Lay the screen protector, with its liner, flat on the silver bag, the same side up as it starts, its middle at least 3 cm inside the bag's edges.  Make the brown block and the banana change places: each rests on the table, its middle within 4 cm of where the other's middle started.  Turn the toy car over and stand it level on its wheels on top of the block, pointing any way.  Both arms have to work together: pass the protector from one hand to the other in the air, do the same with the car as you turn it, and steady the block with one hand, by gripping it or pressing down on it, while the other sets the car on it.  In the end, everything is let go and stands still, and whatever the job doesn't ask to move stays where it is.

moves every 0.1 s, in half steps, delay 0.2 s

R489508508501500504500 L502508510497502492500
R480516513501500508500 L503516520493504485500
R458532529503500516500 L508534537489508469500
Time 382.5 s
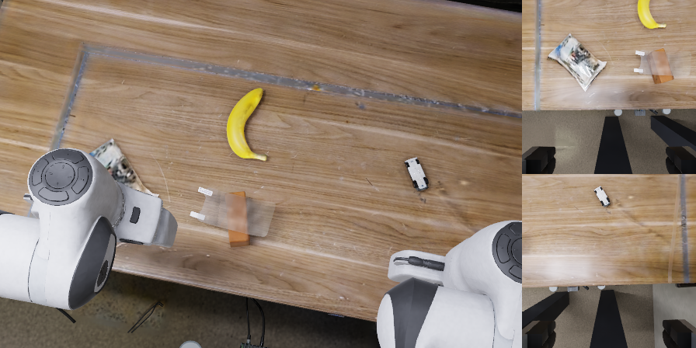C572 R566743284500600502598500479078e544660169 L441744305499600502598501480079e421660191

R440548542504500524500 L515550554481512457500
R429564550505500528500 L520564570475514449500
R426574555503500530500 L521572580473514450500
R428578554503500530500 L520576586473514450471
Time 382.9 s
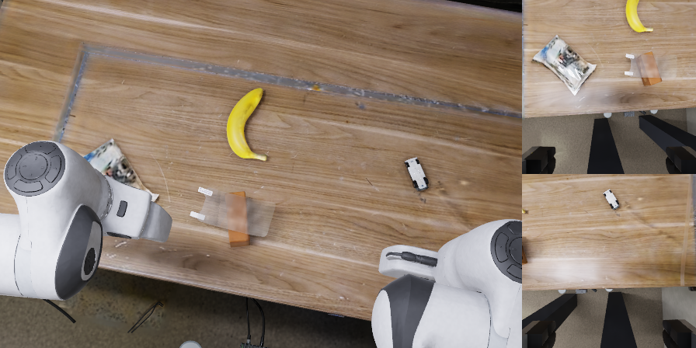C572 R560745288492600505597509478078e546658172 L442747309517599498596483476079e420658198

R432578554503498530500 L521576588474516452471
R434576554503498530500 L520576586474516452486
R434574554503498528500 L520572584474516452508
R434574554503498528500 L518572582474516452500
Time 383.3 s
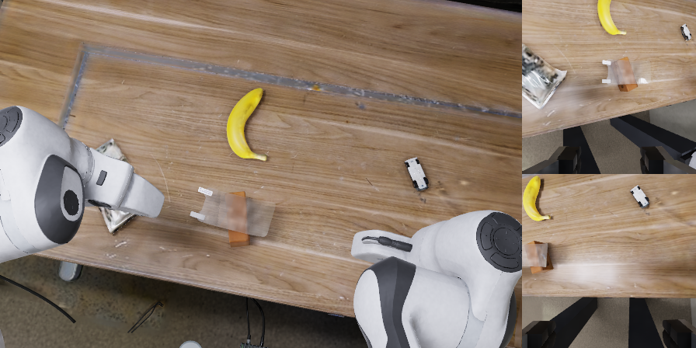C572 R549754295477597508595524478078e550655183 L444756318542590486586456473046e420654220

R434572555503498528500 L518572582476518451500
R434572557505498528462 L516574583476518451500
R437572559504498526462 L516576583475518449500
R437574559504498524478 L511580581475516449500
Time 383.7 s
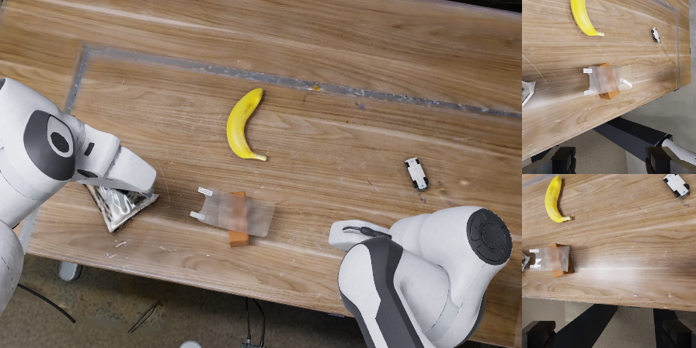C572 R538763301463592511590539479062e552653195 L446764327562574473569433474050e425656244

R437576561504500524500 L507582578477516449500
R437576561504500524509 L504584572479516449500
R439578561504500524500 L507584568479514449500
R439580559506500521500 L507570554483512458500
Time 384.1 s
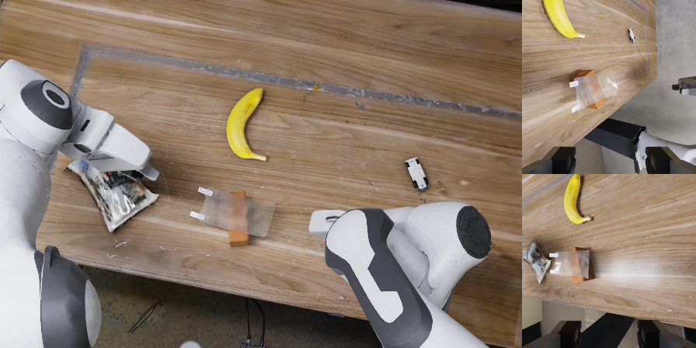C572 R526772308448584514582554480040e550654212 L448774337576551459546414478050e430668270

R439582559506498521500 L507556541487508468500
R436584555504498524500 L505534530492506479500
R435582551504498524500 L505516519498502486500
R452564540503498518500 L505502515500500490500
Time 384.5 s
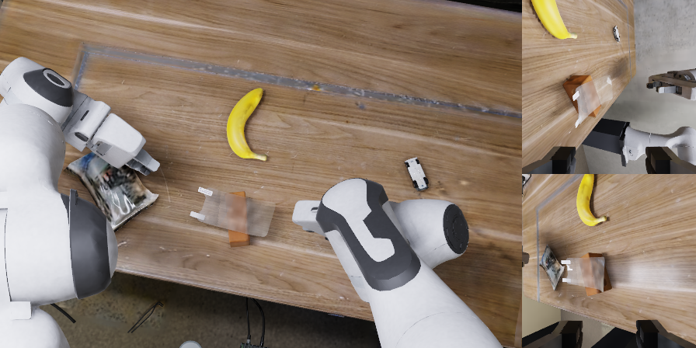C572 R519780314439578517575563481039e547656225 L448782341580538453534407483050e429678283

R457560535503498516500 L504498512501500492500
R462552531502498514500 L503498508499500492500
R464546526504498513500 L503502506499500492500
R467544524504498512500 L503504506499498492500
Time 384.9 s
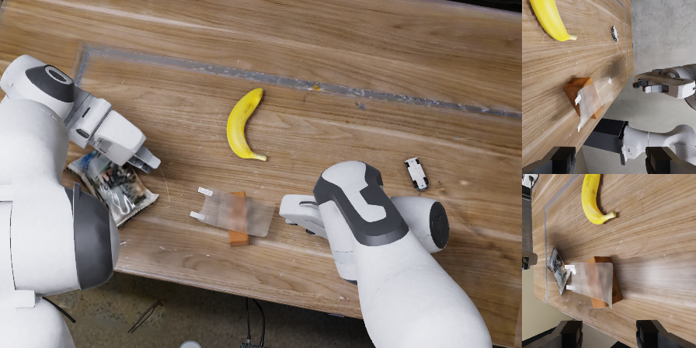C572 R512788318433572517569570482039e543661236 L449782342580537452532407482050e429680285

R477536518504498510500 L501508504
R480532515503498506500 L501508504
R484530515 L500506502
R484528513501500504500
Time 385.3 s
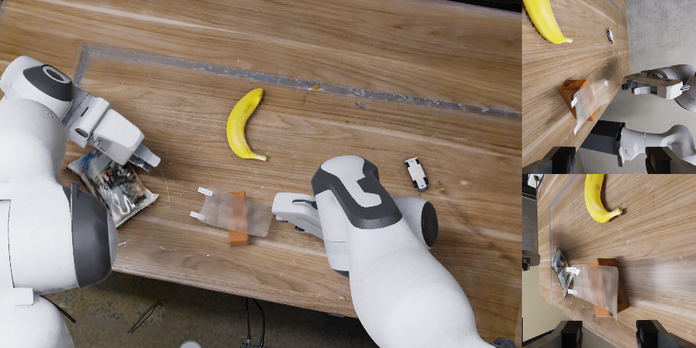C572 R509792320430569518567572483039e542663241 L449782343582534453529406483050e428681286

R484530513
R484532513503500504500
R484532513
R486530511
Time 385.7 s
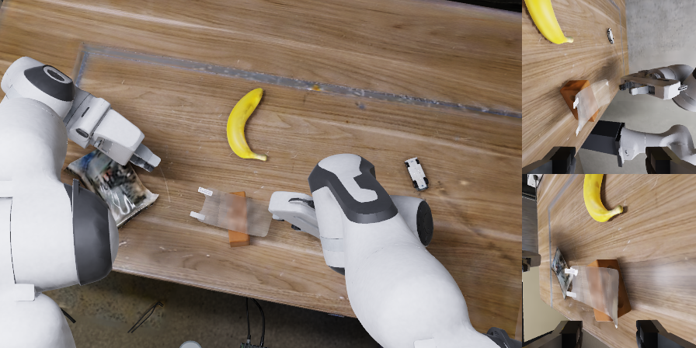C572 R507794321429568518566573482039e541665243 L449783343582534453529406483050e428682287

R489524510
R491520508
R493516507
R495514507
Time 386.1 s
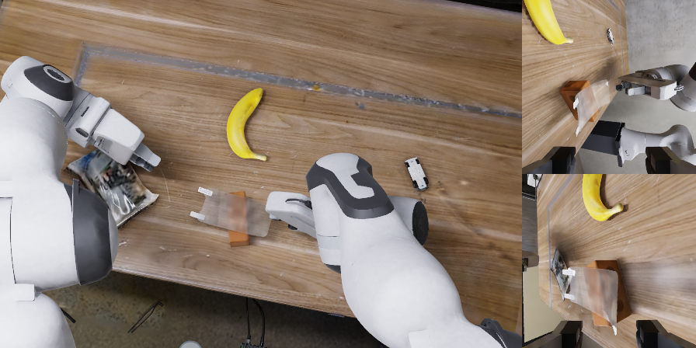C572 R506795322429568518566573483039e540666245 L449783343582534453529406483050e428682287

R495514505
R495514505
R496512503
R498508502
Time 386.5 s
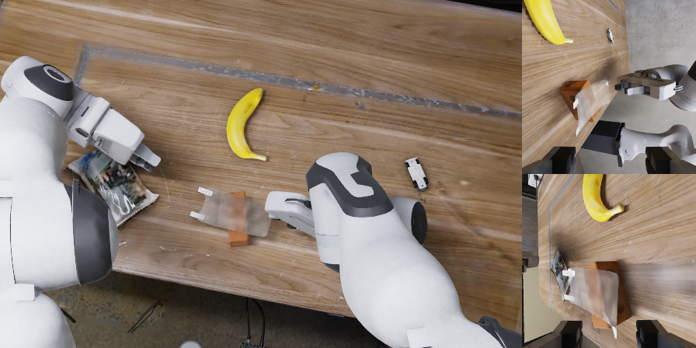C572 R506796322429568519566574483039e540666246 L449783343582534453529406483050e428682287

hold
hold
R502494500
R502494500
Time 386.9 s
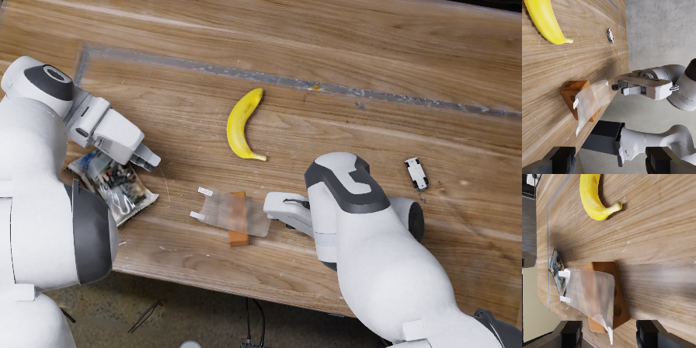C572 R505798322429568518566574483039e540667247 L449783343582534453529406483050e428682286

R502494498
R502496498
R500496498
R500496498
R500496498
R500496498
R502496498
R502496498
R502496498
R502496498
R500496498
R500496498
R500496498
R500496498
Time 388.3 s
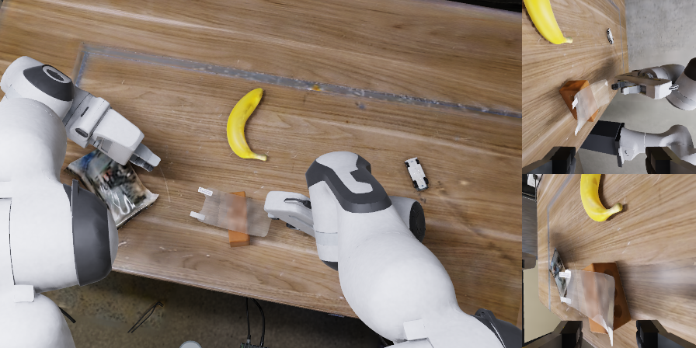C572 R505798323428567518565574483039e540667247 L449782343582534453529406483050e428682286

R502498498
R501498496
R501500496
R501500496
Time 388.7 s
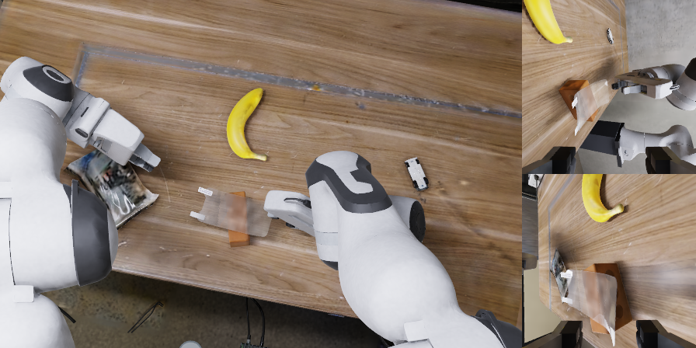C572 R505797323428567519565574484039e540667247 L449782343582533453529406483050e428682286

R494506499
R486512502498500502500
R475522506
R467532511
R466538514
R466546518
R471548523
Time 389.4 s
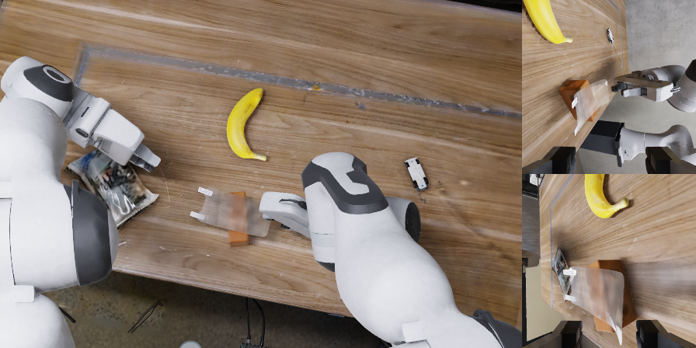C572 R501798322427566518564575484039e539668248 L449782343582534453529406483050e428682286

R476548526
R482544525
R486540523
R487534520
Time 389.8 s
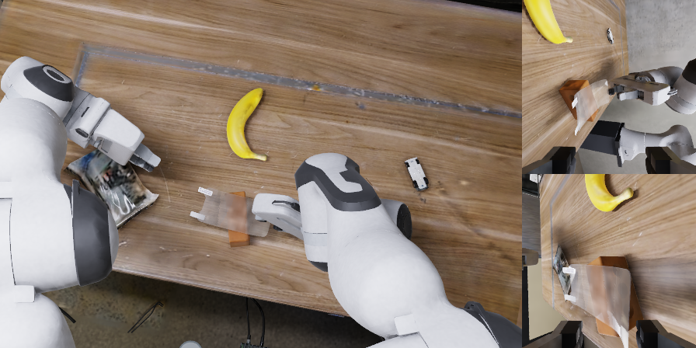C572 R499800322426565518563576483039e538669249 L449782343582534453529406483050e428682286

R489532520
R491530520
R491528518
R491528518
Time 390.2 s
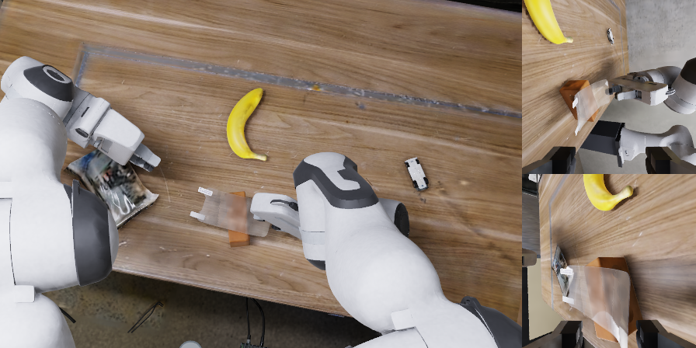C572 R498801323426565518563576483039e538670251 L449782343582534453529406483050e428682286

R492528515
R496522511
R499514508
R503504506500500498461
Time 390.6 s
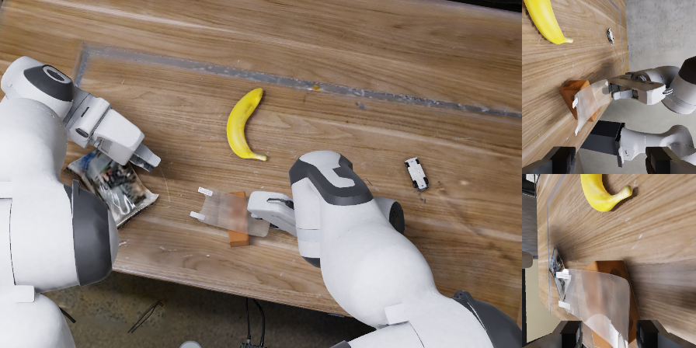C572 R497804324427566518564575483039e537672252 L449782343582534453529406483050e428682286

R505496503500500500461
R504492499500500500477
R503490495
R501492494
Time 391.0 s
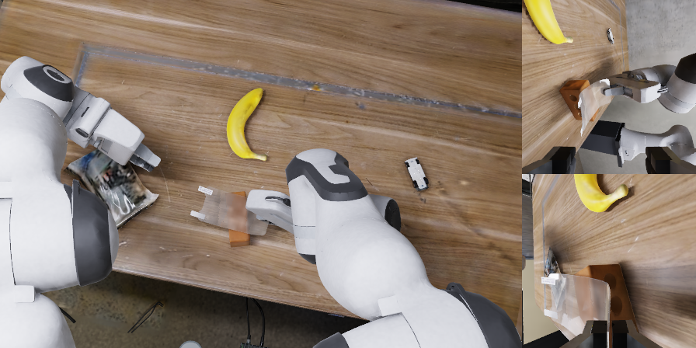C572 R497805326428567518565574483003e536673254 L449782343582534453529406483050e428682286

R501492494
R497472494503504506497
R493454495506510513497
R475422494510520525497
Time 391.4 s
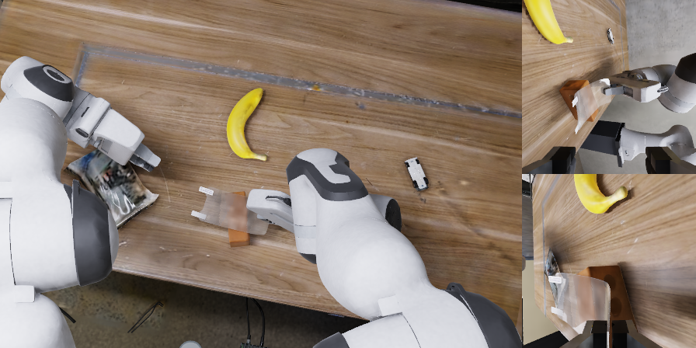C572 R497805326428567518565574483004e536673253 L449782343582534453529406483050e428682286

R458396489514526534497
R438394482514528538497
R429398477514526538497
R440424478513520530497
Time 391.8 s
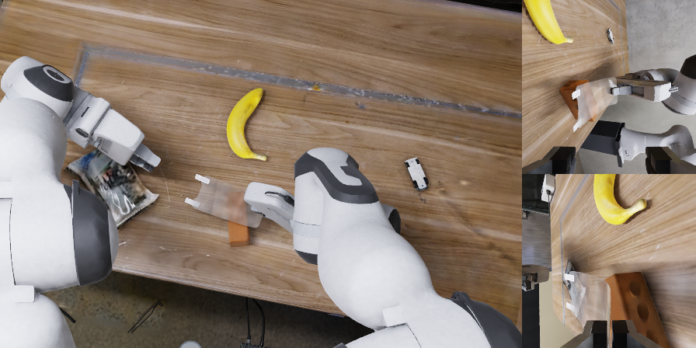C572 R492795328423556532552583480004e537670250 L449782343582534453529406483050e428682286

R456448479510514521497
R471468483507510515497
R482476487504508512497
R484480488504506512497
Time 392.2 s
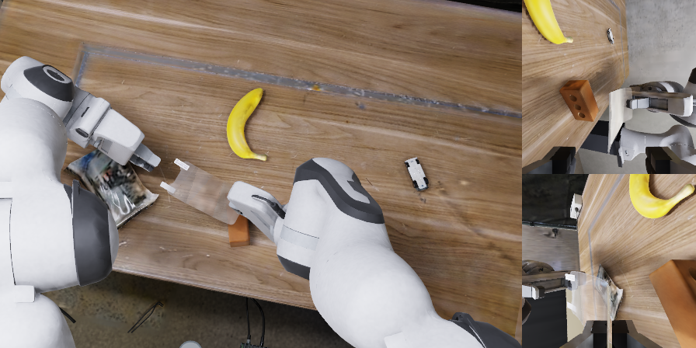C572 R483787326421544541540590480004e537666245 L449782343582534453529406483050e428682286

R484480488504506512497
R486480488506504509497
R488482488505504507497
R488482488503504508497
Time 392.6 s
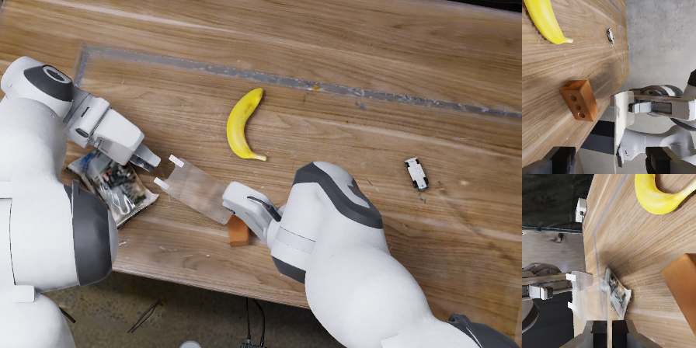C572 R481786326420541544536591480004e536666244 L449782343582534453529406483050e428682286

R492484489503502508497
R496484488503502506497
R498486488
R500486488
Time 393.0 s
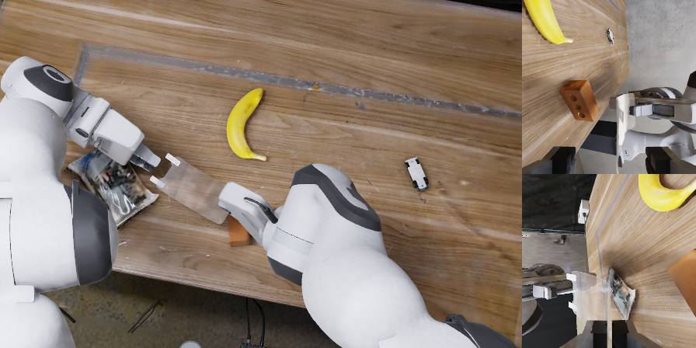C572 R479785326420539546534592480004e536666244 L449782343582534453529406483050e428682286

R500486488
R500486488
R500488490
R503488491
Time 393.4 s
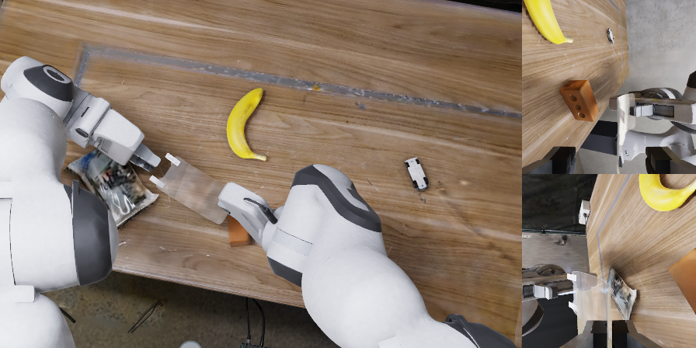C572 R479785326420539546533592480004e536666243 L449782343582534453529406483050e428682286

R503492495
R504496499
R503500504
R503502504
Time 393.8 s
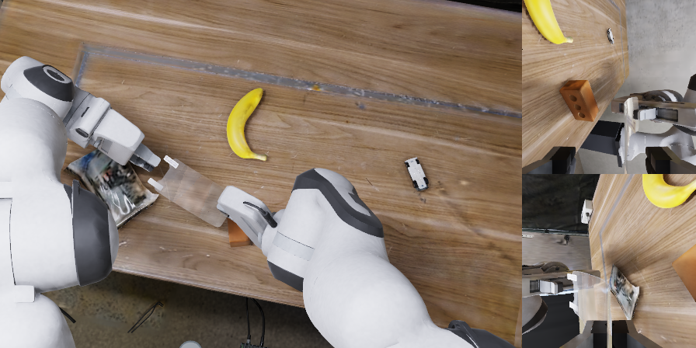C572 R479783324420538547532593481004e536665242 L449782343582534453529406483050e428682286

R501504504
R498504502
R498504502
R496504501
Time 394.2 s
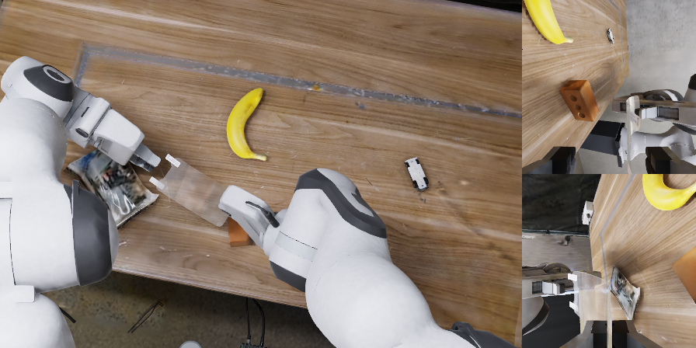C572 R479783325420537547532593481003e537665242 L449782343581534453529406483050e429681286

R498504502
R498504502
R498504502
R498504502
R498504502
R498504502
R498504502
R498504502
R498504502
R498504502 L507496495
R498504502 L516492489
R498504502 L529488481500502502500
R498504502 L538484473
R498502502 L542486471
R499502504 L540488471
L533494476
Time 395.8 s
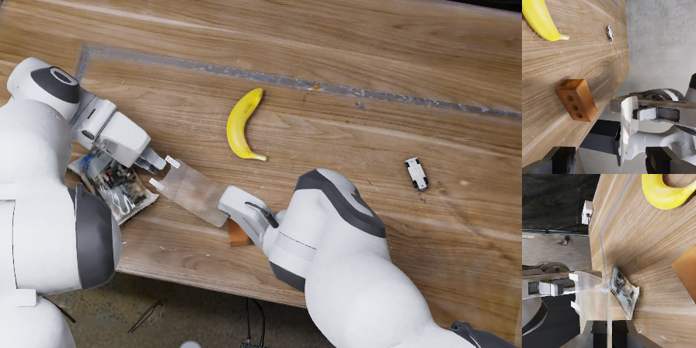C572 R479783324420538547532593481003e537665242 L453782340580534452530406482050e430680285

L525496482
L518498487
L515498491
L510496496
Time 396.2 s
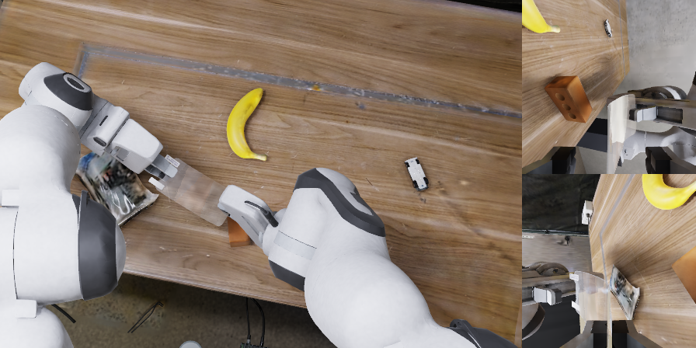C572 R479783325420537547532593481003e536665243 L457782337580535451530406482050e432678283

L508494499
L508494501
L509492503
L509492503
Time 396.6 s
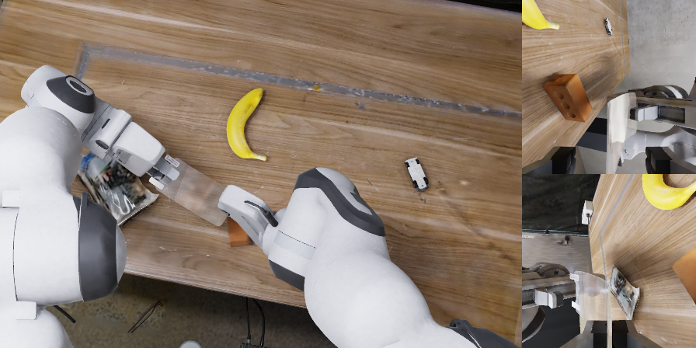C572 R479783325420537547532593481003e536665243 L457782336579535451531406482050e432677282

L507494503
L507494503500496498460
L505498503500496498460
L502500502500498498466
L500500502500498498487
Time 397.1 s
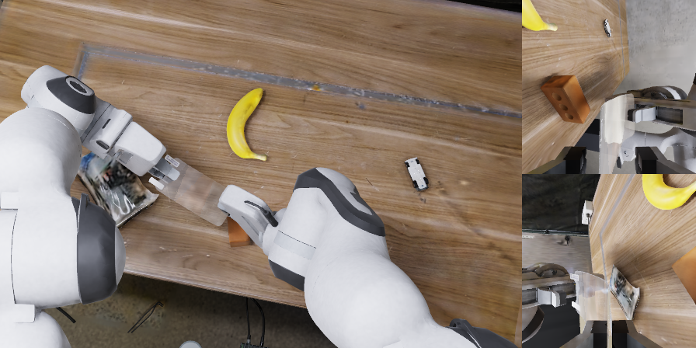C572 R479783325420537547532593481003e536665243 L458781337580535452530406482013e432677282

hold
hold
hold
R500500498500498500540
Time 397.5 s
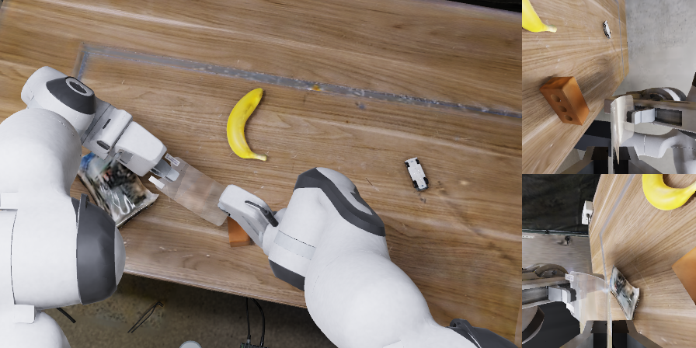C572 R479783325420537547532593481003e536665243 L458781337581535452530406483003e432677282

R500500498500498500540
R500500498500498500540
R500500498500498500540
R500500498500498500530
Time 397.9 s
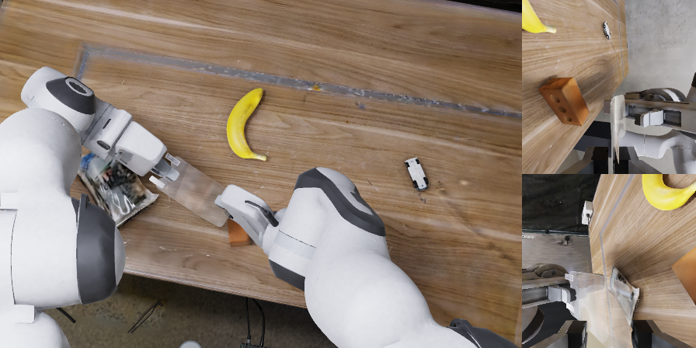C572 R479783325420537547532593481049e536665243 L458781337581535452530406483003e432677282

R500498498500498500517
hold
hold
hold
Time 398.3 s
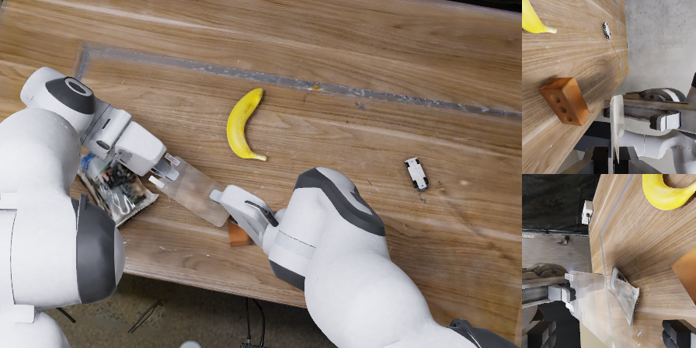C572 R479784325420538546533593481078e536665243 L458781337581535453530406483003e432677282

hold
R511494494 L488496504502504502497
R522488488 L475490510505506503497
R534486484496496488500 L449490521510514513497
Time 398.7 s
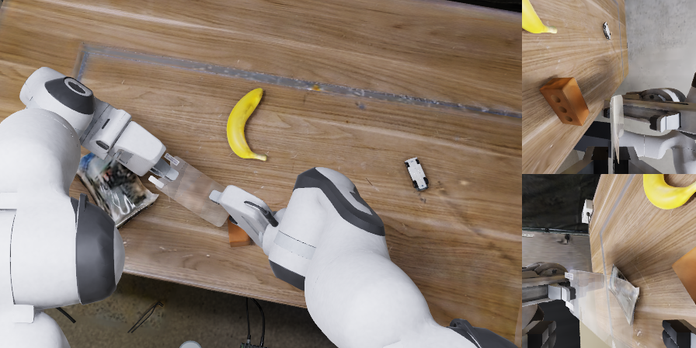C572 R479784325420538546533593482078e537665243 L458781337581534453530406483003e431677282

R541484479494490477500 L424488531517522519497
R536490484490486465500 L405496536522528525497
R527494491489486457500 L397504539527532528497
R514500500490484453500 L395516540529534530497
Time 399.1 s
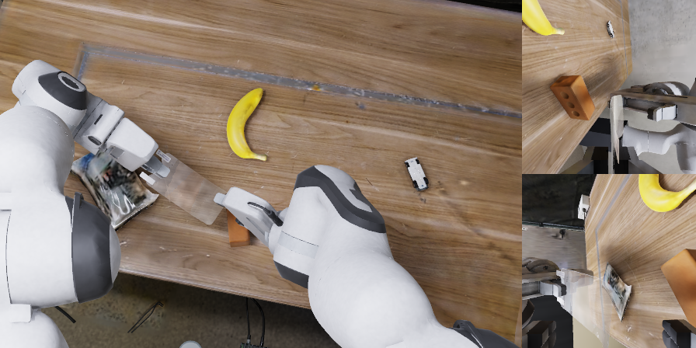C572 R483785323420546540542589482078e537665242 L451780339577541451534409477003e430677282

R501508506490484451500 L397528537530534532497
R493514507490482449500 L401536537528536532497
R491522510490484449500 L401544539526536532497
R492528511490484449500 L401550539526536532497
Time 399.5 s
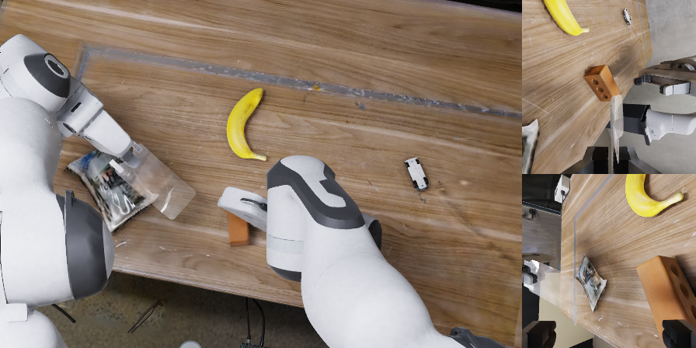C572 R485787323430566528565575485078e535664240 L437782344563558449542419460003e429677282

R494536515490484449500 L401558541525536530497
R495542517492484449500 L413562537523534529497
R497542519492486451500 L424564533519532527497
R497542521494486450500 L446550527512526522497
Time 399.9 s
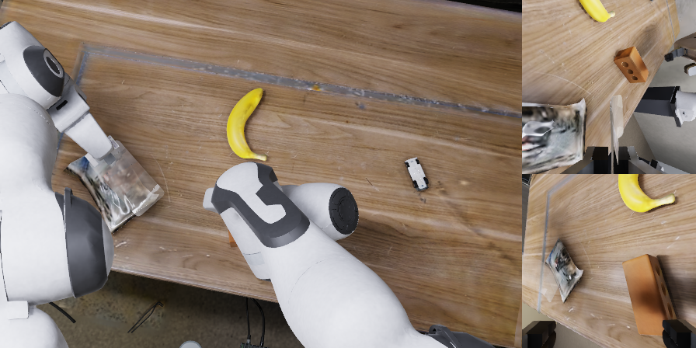C572 R485790323447584515584554491078e532665241 L424788348548572450546431444003e428678283

R499540520494486450500 L463536520507522515497
R499536520496486450500 L477522518504518512497
R497536519496484452500 L481514517502514510497
R495534517495484456500 L483510517502514510497
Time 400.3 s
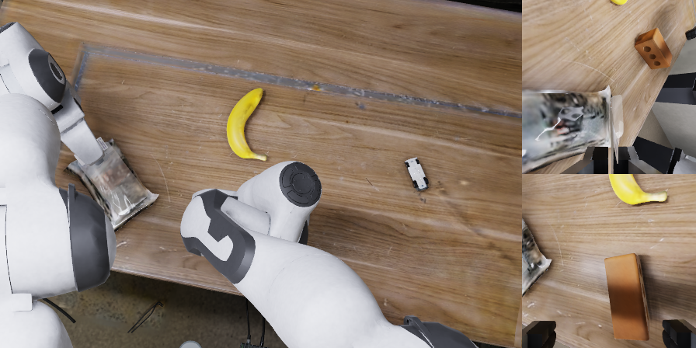C572 R485797324474596505597526501078e525669243 L419793349541577451546436439003e429679284

R493530517494488463500 L482510515502514510497
R493526517495490470500 L484510515502512510497
R495524517498496478500 L488510514501510508497
R495522517500498486500 L491510510501506506497
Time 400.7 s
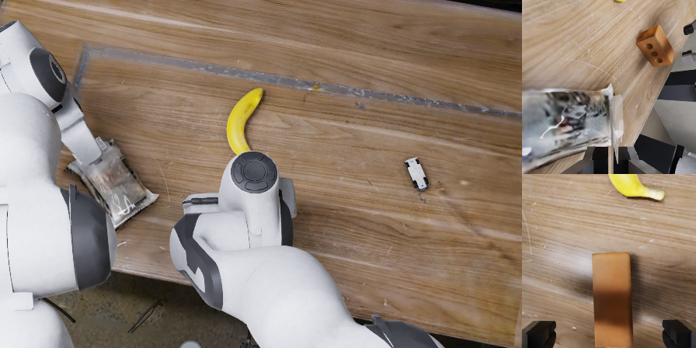C572 R485801324492600500599508509078e519672243 L418793350538578451546438437003e429680285

R496522515500500490500 L495508505
R494518513501502492500 L496504501
R494512513501504496500
R492506511 L498496498
